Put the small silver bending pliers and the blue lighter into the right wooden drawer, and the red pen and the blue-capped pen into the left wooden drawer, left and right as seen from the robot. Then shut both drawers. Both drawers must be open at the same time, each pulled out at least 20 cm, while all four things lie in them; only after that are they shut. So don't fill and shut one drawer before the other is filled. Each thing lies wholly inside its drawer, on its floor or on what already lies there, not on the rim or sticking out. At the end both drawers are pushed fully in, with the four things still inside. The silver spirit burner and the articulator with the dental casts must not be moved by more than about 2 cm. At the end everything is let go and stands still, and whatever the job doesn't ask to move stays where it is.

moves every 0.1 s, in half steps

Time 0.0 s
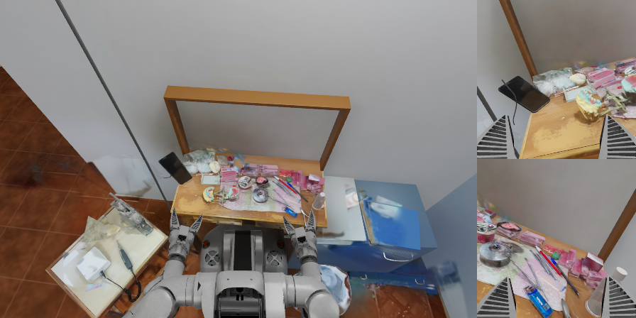C556 R559799377500536593594469512119e535762214 L432798381502535594595529487119e376740240

R491518486496502507487 L521518492497500497487
R481538476494502516487 L540538485494498492487
R473560461492504525471 L558552482491498489473
R468572451488506529477 L568560480491498489479
R470580450486506531468e499464483 L572562481491498489472
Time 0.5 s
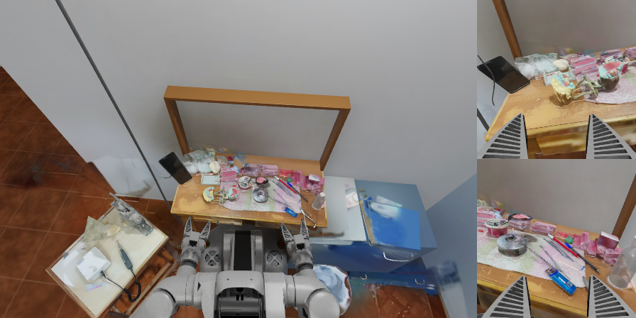C556 R553811369495541591599489510073e531756213 L447811374505543590597518486077e377752246

R470582452486506531478e509476487 L570562484491498489480
R475586459486504528478 L559568490494498489473e543582500
R479588469489504528488 L549574495494496489482e552572487
R487586481490506526495 L534584498491494486494
R492582491490506526500e521542513 L523582504492496488500
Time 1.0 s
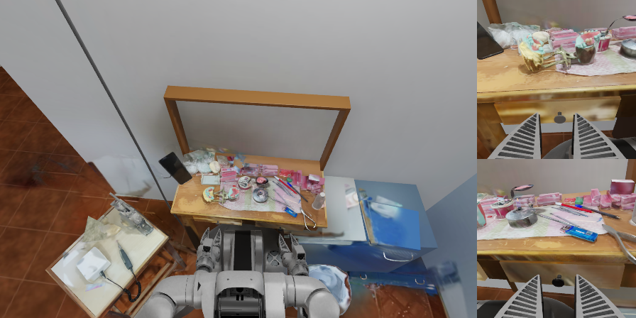C556 R547833361487548587599516506043e531756213 L460832370508551586599506487043e386769247

R497568497492504522500e532544512 L513574503492498491500
R500558500491502516500 L505564507494498492500
R502532501495500509500 L503534505497498495500
R502510501 L502510504
L502500501
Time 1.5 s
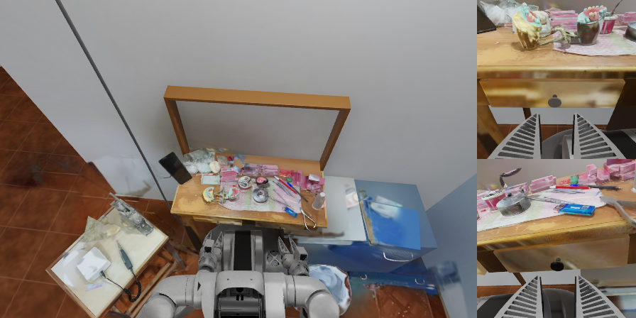C556 R547842361483550585597526503043e534763215 L462842371509554584599501488043e388773248

hold
hold
R496514520500500500492 L502512523500500497492
R490526542500500500492 L502524544498500499492
R487532558 L497528561
R487532560 L500530564
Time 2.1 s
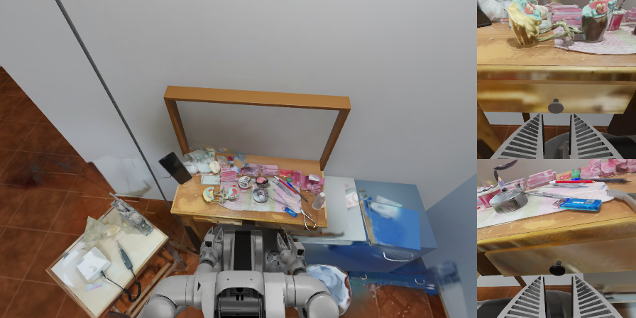C556 R545847369483551584596526503035e535771220 L462847379510554584599500488035e391778252

R490524547e516544530 L503524551
R493516536e517530520 L502516537
R494510522 L501510520
R496504510 L502506510
R497502503500502500486 L503504500500502500486
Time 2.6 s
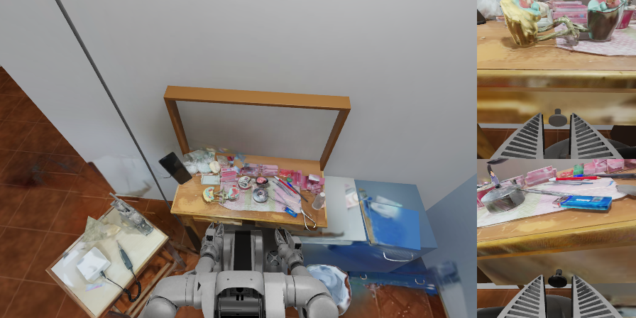C556 R544850375483550585597526504031e537777225 L462850386510554584599500488031e393782256

R498502499500502500486 L503504497500502500486
R495502469500500500491 L496502465500500500491
R492502440500500500493 L491502434500500500493
R488502407500500500493 L488502402500500500493
R487502390500500500493 L487502385500500500493
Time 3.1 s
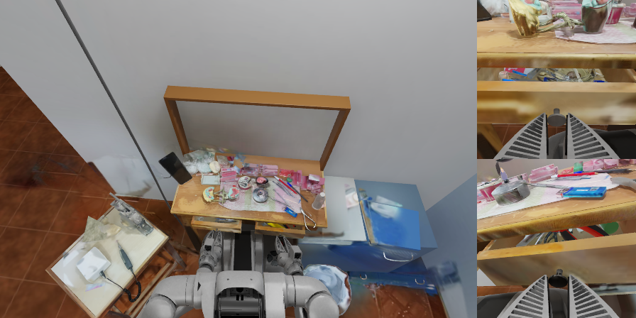C556 R542850363484550585597526503025e536767218 L461850372510553584599500488024e390775249

R486502382e500400442 L486504376
R485502381e501400450 L486502376
R487502393 L487502387
R489502406 L489502397
R491502431 L491502426
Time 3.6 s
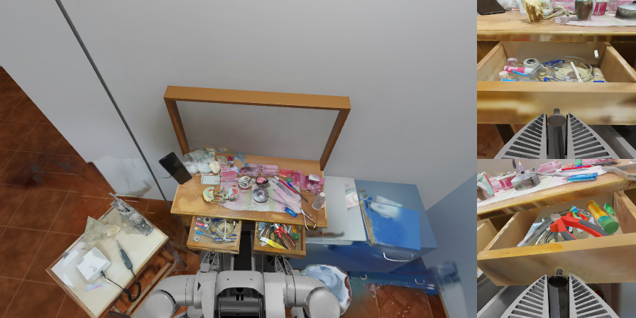C556 R540850340483550585596526503025e535748208 L458850348510553584599500488024e386761239

R494502452 L494502449
R497502473 L495502472
R498502485 L496502483
R498502490498500499514e512492495 L498500490499500502514
R498502493498500499512e514494496 L498500496499500502512
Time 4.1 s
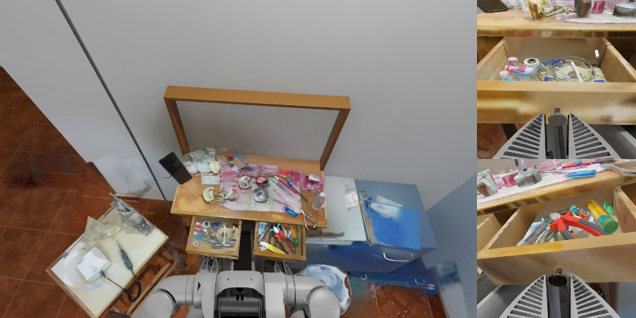C556 R539850333484550585597526503031e536743207 L457850341510553584599500488031e385758237

R498500496499500502508 L500500497499500502507
hold
Le495500509
Le495500509
hold
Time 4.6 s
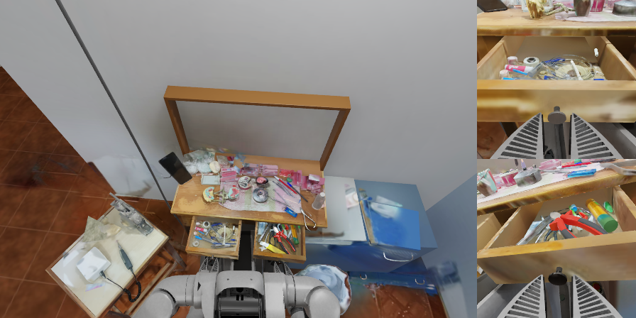C556 R539850333483550585596526503035e536743206 L457850340510554584599501488035e384758238

hold
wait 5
R498476487499488502500
R495452475496476502500
R497424495493462502500
R504406520490456505500
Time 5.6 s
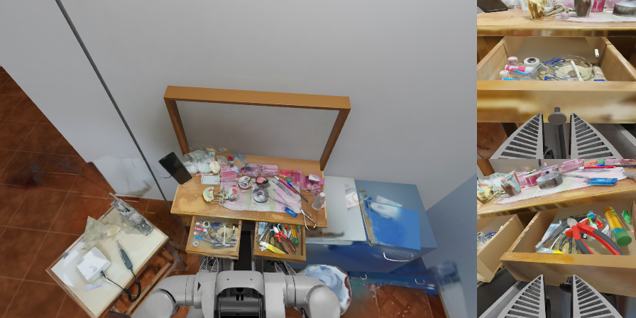C556 R539838332466553578593529522035e541742206 L457850340510554584599501488035e384758238

R510420567494458498500
R504446599499456489500e609636539
R504458620506460484492e611666576
R510462631510466479492
R516468631511466478500
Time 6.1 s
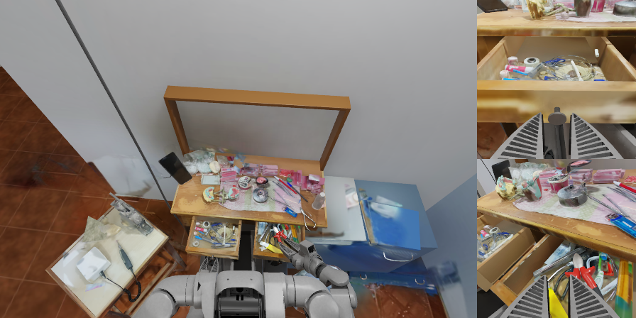C556 R542828355449559562584519551027e569769222 L457850340510554584599501488035e384758238

R522468630511464478500
R537472631504470477500
R547472629498478475500
R557472627491488474500
R561472622485494474500
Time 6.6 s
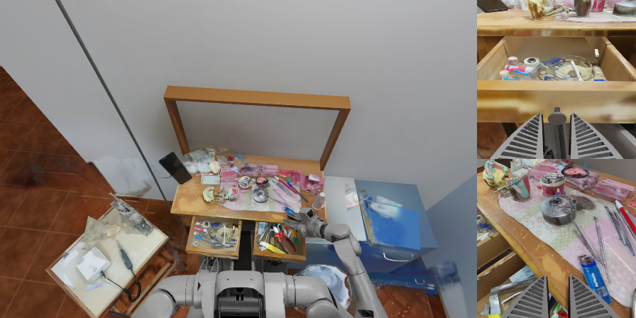C556 R550825383449572548574508567027e599781266 L457850340510554584599501488035e384758238

R575468624485496471500
R584464626487498470500
R588458624488500471500
R589450626490500472500e536388653
R576444611494500479500e518406622
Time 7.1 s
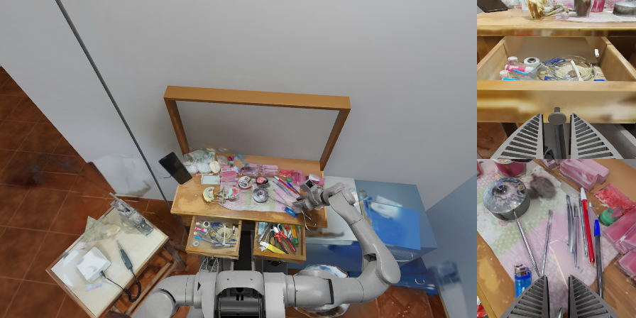C556 R565826405465589530572505569027e612765306 L457850340510554584599501488035e384758238

R566440603499502483500e503428600
R542442579506502490500
R515450547510502498500
R502484513
R502494504
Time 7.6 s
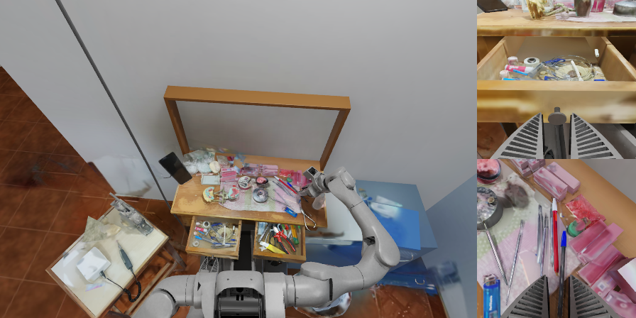C556 R572819416471591531573500569027e613757317 L457850340510554584599501488035e384758238

R502494504
R502494504
R502496504
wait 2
R491518513
R482538524
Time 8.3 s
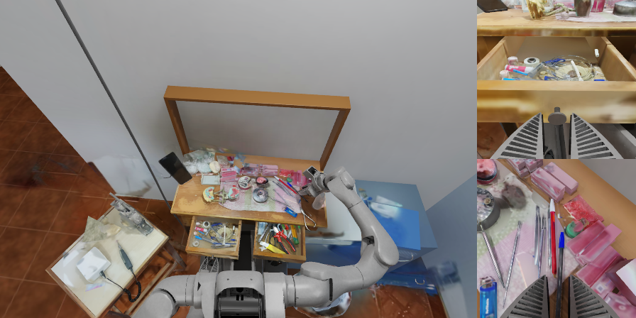C556 R571822417471591531573500568027e612758318 L457850340510554584599501488035e384758238

R477546523
R480540523
R487534515
R489528509
R495520503
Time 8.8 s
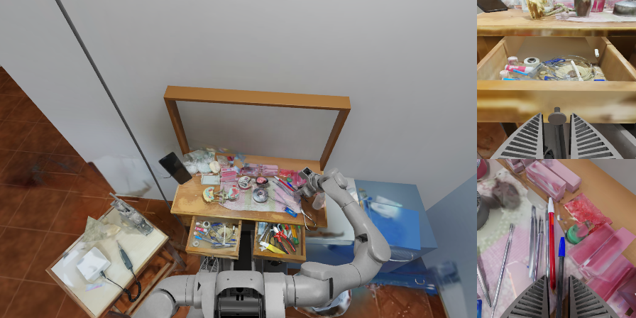C556 R568829421471590531573500568027e608763320 L457850340510554584599501488035e384758238

R496518499e503494500
R499512502e506490500
R503502503
R502502501500498500481
R502502501500498500481
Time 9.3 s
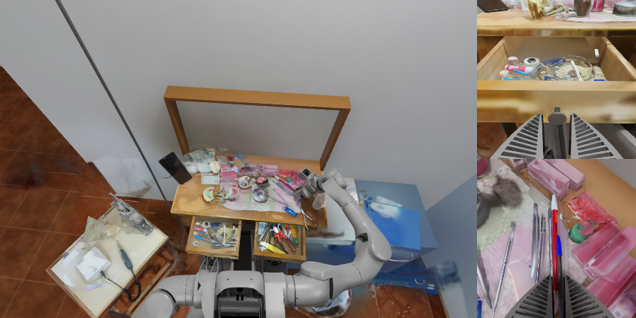C556 R567831421470590531573501569013e609762320 L457850340510554584599501488035e384758238

R504490501500500500495
R503482500
R501452496
R504426493
R504446498500500500504
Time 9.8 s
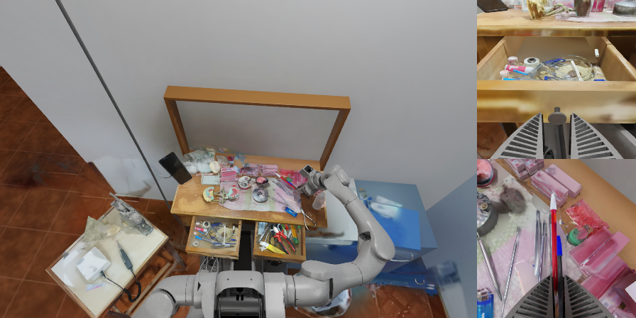C556 R568822421470590531573501569012e610758321 L457850340510554584599501488035e384758238

R503478503
hold
R498502496
R498502496
R498502496
hold
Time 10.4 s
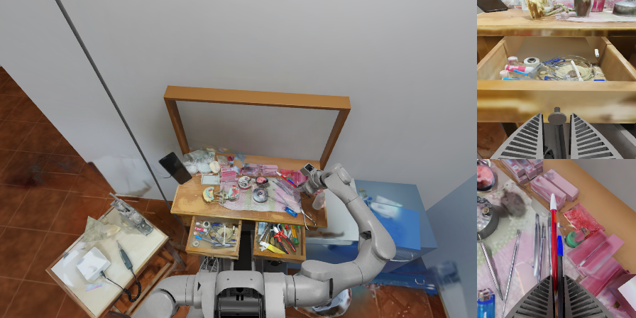C556 R569820421470590531573501568012e611757322 L457850340510554584599501488035e384758238

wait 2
R490490472498490496500
R482480445495480493500
R478466419494470489500
R472456404492462488500
R454458407495460488500
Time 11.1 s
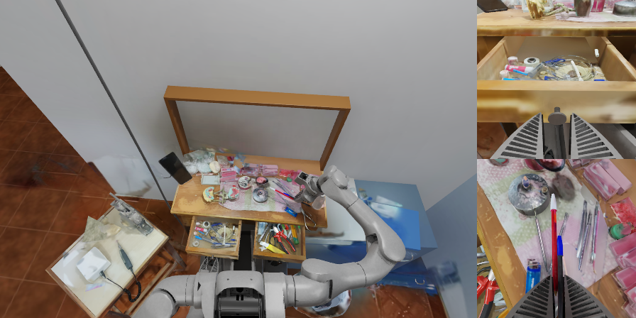C556 R562816403471594518557502582012e615749318 L457850340510554584599501488035e384758238

R439462415496460489500
R415480423498460499500
R400488442502460507500
R386506451502458510500
R377518459501456511500e480518533
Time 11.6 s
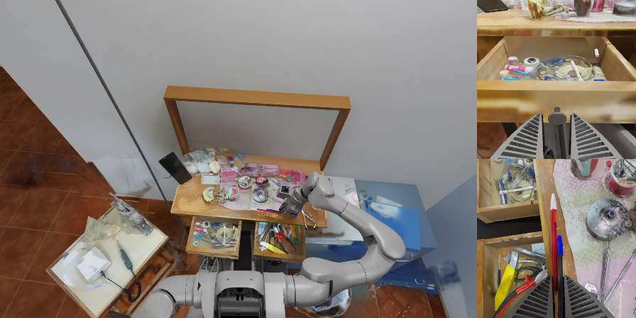C556 R538814382466594503521504598012e614748320 L457850340510554584599501488035e384758238

R373520469502456513500e473520543
R374508486507456514500
R373514484504462511500
R371520478502468510500
R370522479502474507500
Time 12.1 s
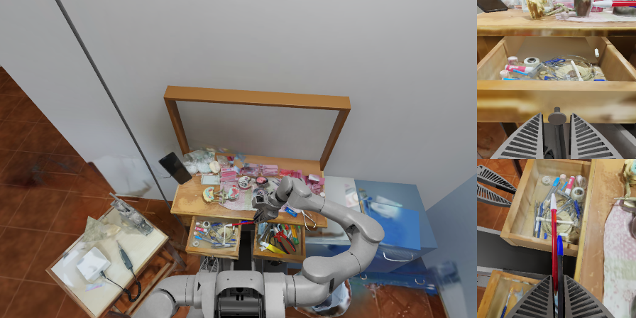C556 R507820375459591491488504599012e603756333 L457850340510554584599501488035e384758238

R371524480505480504500e428518567
R371524483506484502500e422512568
R373518490506484502500
R374524486503484503500
R374530483503484503500
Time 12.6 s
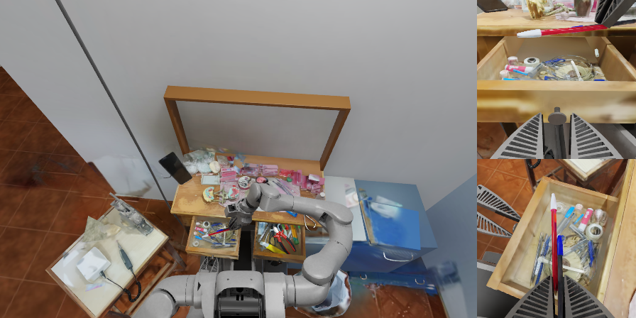C556 R477828370460591487474502597012e584762346 L457850340510554584599501488035e384758238

R404544485503490503500
R432556486502494501500
R465572485
R481576489
R492564491
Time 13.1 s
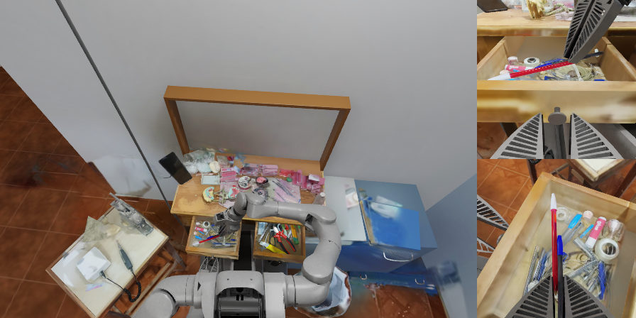C556 R466843367460591487470501595012e573769347 L457850340510554584599501488035e384758238

R494550492
R494530498
R494514500
R495504503502500501514
R496502502502500501514
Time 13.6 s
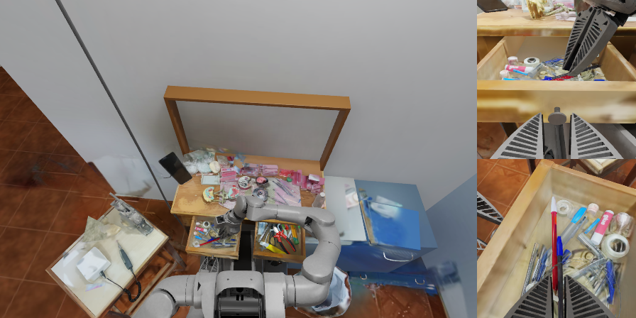C556 R466849366460591486470501596019e573772344 L457850340510554584599501488035e384758238

R496502502502500501509
R496502502
hold
hold
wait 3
R507468501
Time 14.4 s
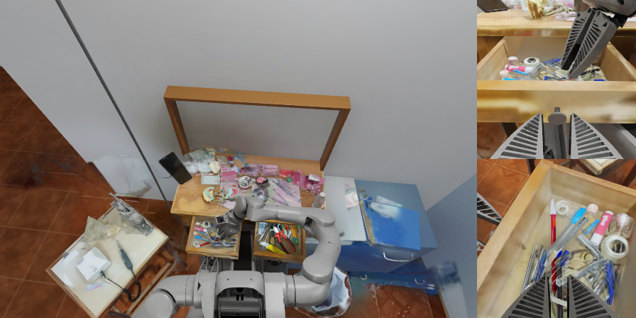C556 R466849366459590487470500595024e574772344 L457850340510554584599501488035e384758238

R516438503
R546422514502510501500
R573422516503520500500
R609450518504536498500
R630472518507546498500
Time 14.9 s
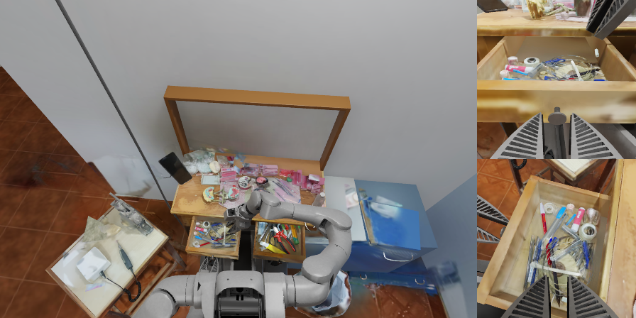C556 R481831371456590499488495599024e587767340 L457850340510554584599501488035e384758238

R644490506505550497500
R645496502504550498500
R648496510505552497500
R651490518508554497500
R657492515504556495500e582448394
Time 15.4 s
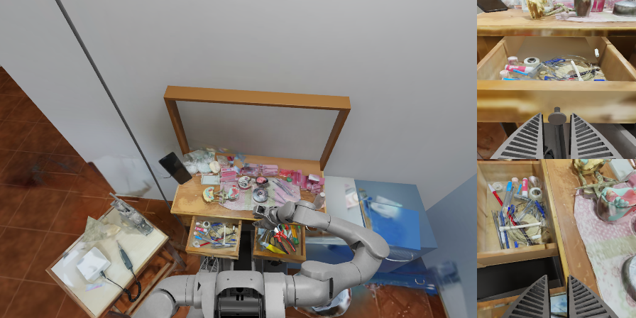C556 R510824378458588524528488595024e608763321 L457850340510554584599501488035e384758238

R651510497494552495500e573428399
R642500510488552495500
R642500510481554494500
R642492520481554494500
R642488526481554494500
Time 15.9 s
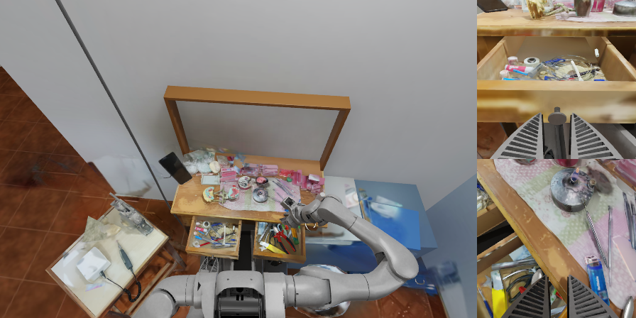C556 R549822381476592530572496569024e620745304 L457850340510554584599501488035e384758238

R638488525483554495500
R633488521483554495500
R607496508484542497500
R582486519490532496500
R540492509494516500500
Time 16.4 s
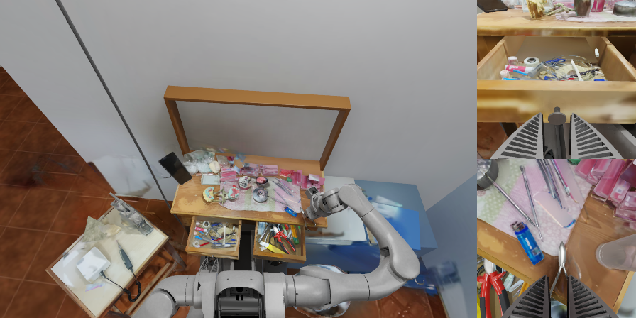C556 R575820385490597524593501538024e621743304 L457850340510554584599501488035e384758238

R513480519
hold
R500500497
hold
hold
